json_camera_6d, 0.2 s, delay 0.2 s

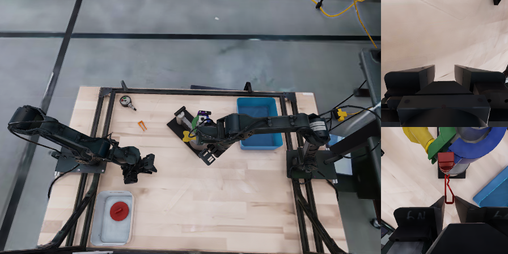R 104 83 916, -11 30 95, 72 -63 29, 19. L -163 186 994, 67 44 60, 74 -31 -60, 27. Camera 1031, 1 -42 -91
{"right": {"position": [0.104, 0.083, 0.916], "rotation": [-0.684, -0.716, 0.143, 0.721, -0.632, 0.285], "gripper": 0.019}, "left": {"position": [-0.163, 0.186, 0.994], "rotation": [0.083, -0.844, 0.530, 0.736, -0.307, -0.603], "gripper": 0.027}}

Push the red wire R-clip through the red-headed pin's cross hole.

{"right": {"position": [0.100, 0.077, 0.918], "rotation": [-0.696, -0.704, 0.138, 0.708, -0.643, 0.291], "gripper": 0.000}, "left": {"position": [-0.163, 0.186, 0.994], "rotation": [0.082, -0.844, 0.530, 0.737, -0.306, -0.602], "gripper": 0.027}}
